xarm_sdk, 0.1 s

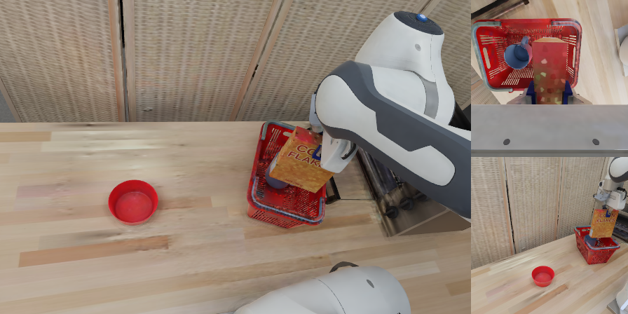R 316 -119 314, 0 1 -100, -92 39 0, 29. Camera -16 245 806, 51 -29 -81, -17 -96 24
arm.set_servo_cartesian([315.8, -119.4, 314.3, 179.9, 0.3, -113.2])
arm.set_gripper_position(307)

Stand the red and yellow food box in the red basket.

arm.set_servo_cartesian([316.7, -119.8, 302.9, 179.8, 0.2, -113.1])
arm.set_gripper_position(276)
